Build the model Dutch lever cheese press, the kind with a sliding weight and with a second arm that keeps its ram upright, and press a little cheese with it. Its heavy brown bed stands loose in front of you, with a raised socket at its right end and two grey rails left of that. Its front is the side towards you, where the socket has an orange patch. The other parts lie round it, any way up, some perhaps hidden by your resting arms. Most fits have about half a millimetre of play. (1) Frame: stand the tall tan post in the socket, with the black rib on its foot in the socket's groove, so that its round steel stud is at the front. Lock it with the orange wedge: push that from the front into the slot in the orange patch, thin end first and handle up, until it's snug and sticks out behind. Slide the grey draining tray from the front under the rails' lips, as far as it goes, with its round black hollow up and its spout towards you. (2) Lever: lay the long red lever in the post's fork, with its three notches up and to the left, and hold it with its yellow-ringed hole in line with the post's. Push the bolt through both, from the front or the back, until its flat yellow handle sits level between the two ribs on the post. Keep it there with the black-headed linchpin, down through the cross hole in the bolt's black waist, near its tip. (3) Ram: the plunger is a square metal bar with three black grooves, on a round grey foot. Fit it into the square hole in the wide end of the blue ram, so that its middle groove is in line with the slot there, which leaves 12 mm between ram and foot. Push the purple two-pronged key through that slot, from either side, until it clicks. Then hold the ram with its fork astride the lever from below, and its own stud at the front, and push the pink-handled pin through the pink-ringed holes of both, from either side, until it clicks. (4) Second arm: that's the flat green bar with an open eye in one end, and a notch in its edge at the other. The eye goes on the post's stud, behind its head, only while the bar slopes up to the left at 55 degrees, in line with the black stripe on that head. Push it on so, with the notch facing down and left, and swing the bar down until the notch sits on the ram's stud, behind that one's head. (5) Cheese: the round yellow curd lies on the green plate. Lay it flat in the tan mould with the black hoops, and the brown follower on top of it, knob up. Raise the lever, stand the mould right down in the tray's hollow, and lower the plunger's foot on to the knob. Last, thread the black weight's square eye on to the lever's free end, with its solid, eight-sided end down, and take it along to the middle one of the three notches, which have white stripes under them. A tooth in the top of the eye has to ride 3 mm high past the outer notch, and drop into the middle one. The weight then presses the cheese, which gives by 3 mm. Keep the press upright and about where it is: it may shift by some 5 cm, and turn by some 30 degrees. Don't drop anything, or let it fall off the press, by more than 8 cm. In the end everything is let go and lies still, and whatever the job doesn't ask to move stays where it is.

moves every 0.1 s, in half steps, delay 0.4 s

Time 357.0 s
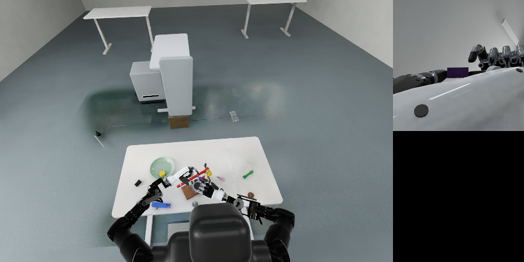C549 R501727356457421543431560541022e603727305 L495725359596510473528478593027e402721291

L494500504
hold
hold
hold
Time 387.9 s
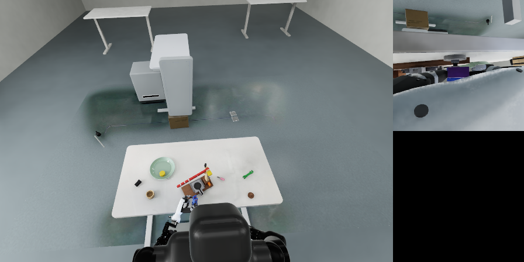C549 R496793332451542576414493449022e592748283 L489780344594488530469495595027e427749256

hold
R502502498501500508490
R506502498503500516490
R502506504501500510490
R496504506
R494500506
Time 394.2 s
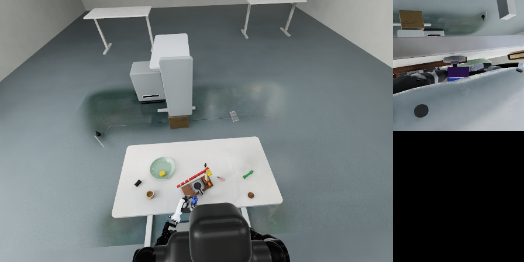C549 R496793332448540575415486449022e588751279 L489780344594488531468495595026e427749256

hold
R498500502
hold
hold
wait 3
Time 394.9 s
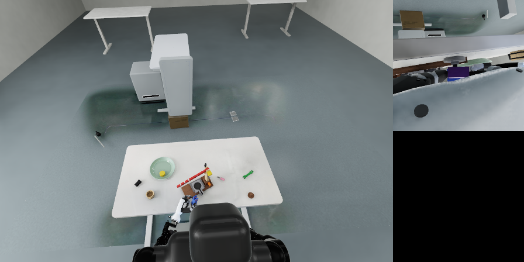C549 R496793331448540575415485449022e588751278 L489780344594488531468495595026e427749256

R502500500498502502490
hold
hold
hold
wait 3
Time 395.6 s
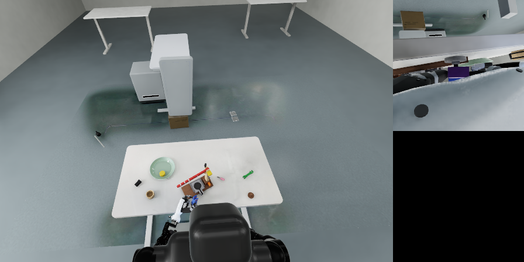C549 R496793332448540576415485450022e588751278 L489780344594488531468495595026e427749256

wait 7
R500500500502500498490
hold
hold
hold
hold
R502502502
hold
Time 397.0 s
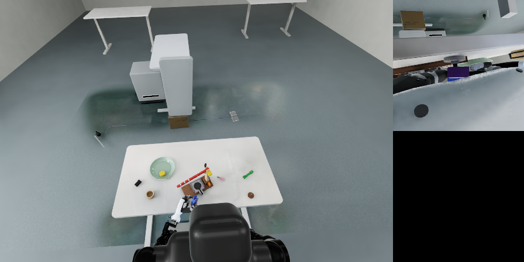C549 R496793332448540576415485450022e588751278 L489780344594488531468495595026e427749256

hold
hold
hold
R500498500500500502490
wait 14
R498500500
hold
hold
hold
hold
R502502498502502498490
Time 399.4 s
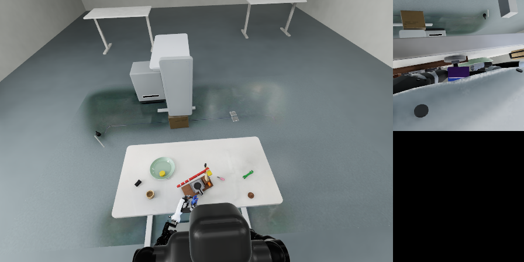C549 R496793332448540576415485450022e588751278 L489780344594488531468495595026e427749256

hold
hold
hold
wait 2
R498498502498500498490 L498500502498500498490
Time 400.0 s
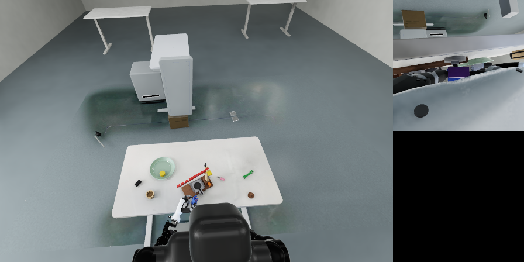C549 R496793331449539576414485451022e588752277 L489780344594488531468495595026e427749256

R496498504494498494490 L494500504496502494490
R496496504493498491490 L492502503497502492490
R496494506495500492490 L492504505497502492490
R496494504 L494504506495502492490
Re507494515 L494502506495500492490
Re509492517 L494502504497500492490
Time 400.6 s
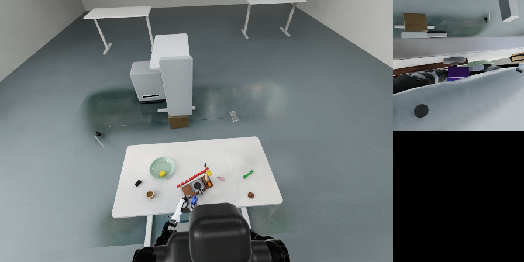C549 R495794332450542576414487450022e589751277 L489780344594486530469497595026e427749256

R502498504 L494502504497502492490
R502498504 L496500504
R500498500
hold
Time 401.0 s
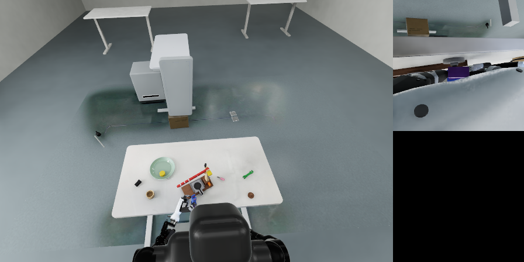C549 R494793332452546574414489451022e590751278 L487781345593481530470502595026e427749257

hold
hold
hold
hold
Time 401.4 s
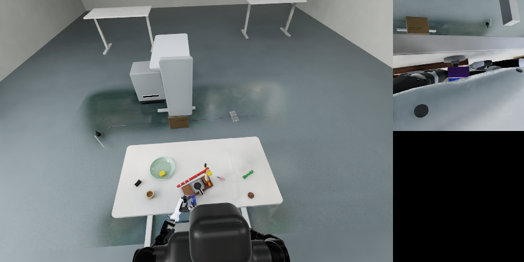C549 R495793332452546575414489451022e590750279 L486781345593479529471504596026e427749258

hold
R498500504
R495500508
R495500510
R495500508
R495500508
R493498510
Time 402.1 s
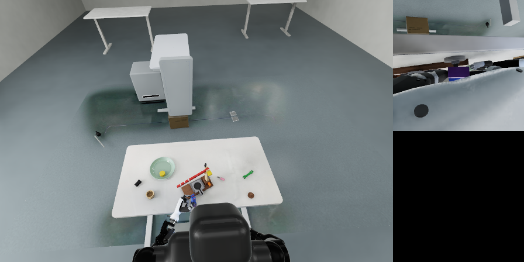C549 R495793333452546575414489451022e590750279 L486781345593478529471504596026e427749258

R493498510
R493500510
R497500508e499496514 L504502498
R500498506e501496512 L506500496
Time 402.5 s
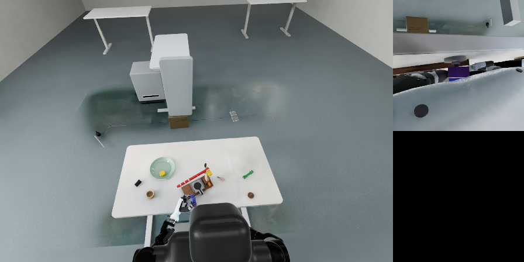C549 R494793334452546574414489451022e589750281 L486781346593478530471504595026e427749258

R502496506 L506498496
R500498506 L506498496
R500498506 L504500498
R500498504
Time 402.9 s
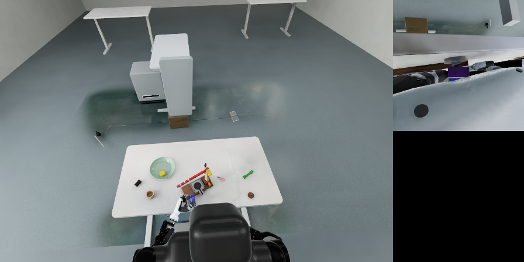C549 R493793335451546574414489450022e589750282 L485781346593479530470504595026e427749258

R500498504 L504500498
R500498504
R500498504
R500498504
R500498504
R500498504
R500498504
R502498500
R504498496
R506498494
R505498492
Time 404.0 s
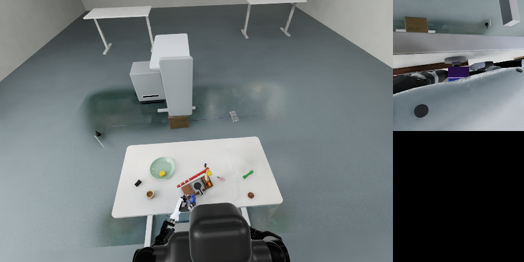C549 R493793335451546574414489450022e589750283 L486781346593479530470504595026e427749258

R503498492 L496502502
R502496494 L494500502
R500494494 L494498502
R500494496 L494498502
R498496496 L494500502
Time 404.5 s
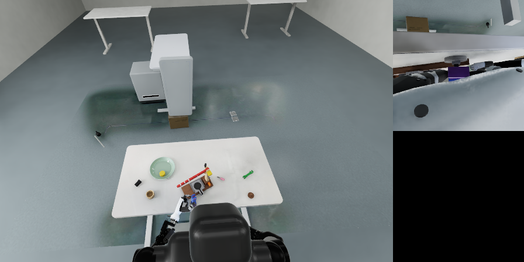C549 R494793335452546575414489451022e590750282 L487780345593478529471504596026e427749258

R498498498 L494502502
R496498502 L494502502
R496500502 L494502502
R496498504 L496500502
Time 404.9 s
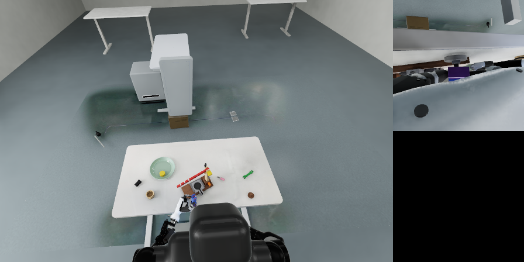C549 R494792335452546575413489451022e590750282 L487780345593478529471504596026e427749258

R498500502 L498502500
hold
R500500502
R500502502 L500502500
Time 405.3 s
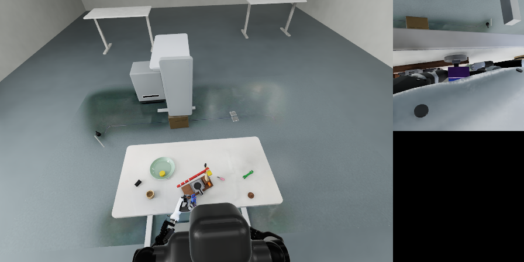C549 R493792335452546574414489451022e590750282 L487780346593478529471504596026e427749258

hold
R500502502 L502502500
R500502504 L502502500
R502500504
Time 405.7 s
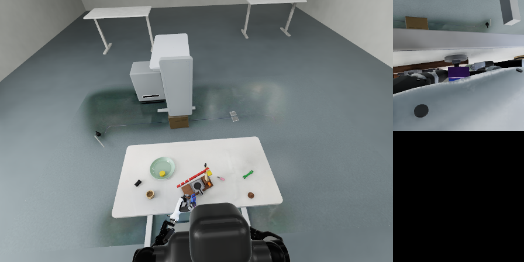C549 R493792335451546574414489451022e589750282 L486780346593478530471504595026e426749258

R500500504
R500500506 L502502500
R500500504e501496510
R502498504
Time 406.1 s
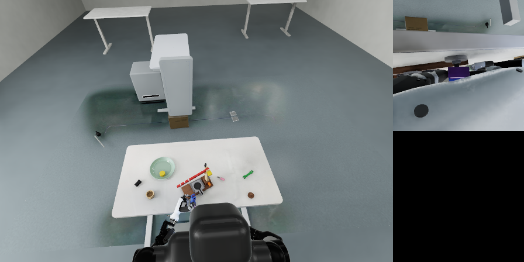C549 R493793335451546574414489451022e589750283 L486780346593479530470504595026e427749258

R502498504
R502498504
hold
hold
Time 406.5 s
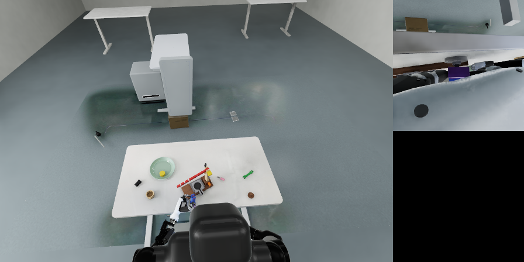C549 R493793335451546574414489451022e589750284 L486781346593479530470504595026e427749258

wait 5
R502498498
R504498496
R502500494
R503502492
R505502490 L498502500
R503502492
R500504494 L496504502
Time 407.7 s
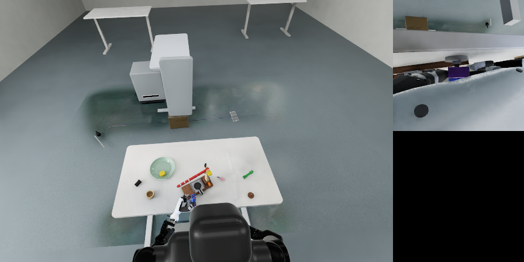C549 R493793335451546574414489451022e589750284 L486780346593478530471504596026e427749258

R500506494 L496506502
R500506496 L498504502
R498504498 L498502502
R498502500 L498502502
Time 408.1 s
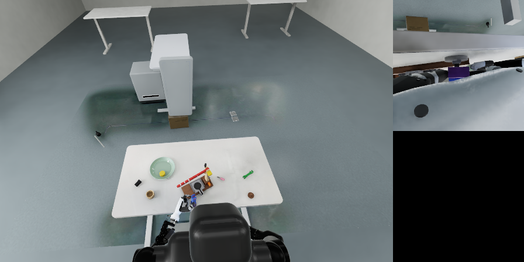C549 R494793335452546575414489451022e590750283 L487781345593478529471504596026e427749258

R496502502
R496502504
R496502504
hold
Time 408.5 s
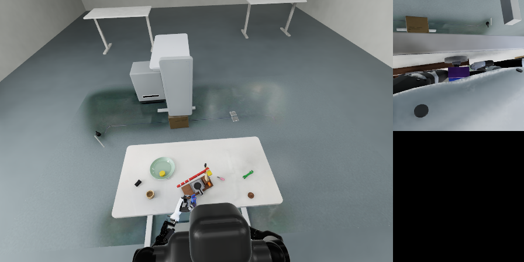C549 R493793335452546575414489451022e589750283 L487781345593478529471504596026e427750258

hold
hold
hold
hold
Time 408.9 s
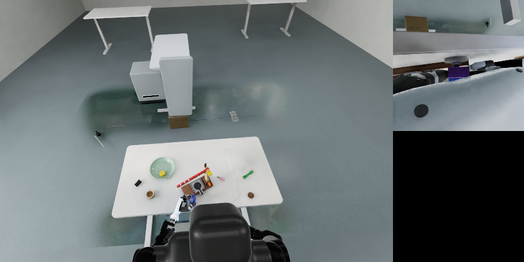C549 R493793335451546575414489451022e589750284 L486781346593478530470504595026e427750258

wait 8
R502502500
R502502498
L502502498
R502504498 L502504498
R502504498 L502504498
R502504498 L502504498
R500504498 L502504498
R500504498 L502504498
R500504498 L502506498
R500504500 L502506498
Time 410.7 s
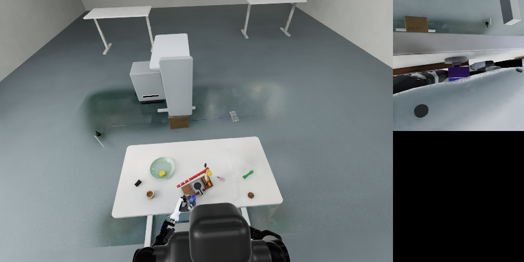C549 R493793336451546574414488451022e589750284 L486781346593478530470503595026e427750259

R500504500 L502506498
R500504500 L500506498
R500504500 L500506498
L500506498
L500506498
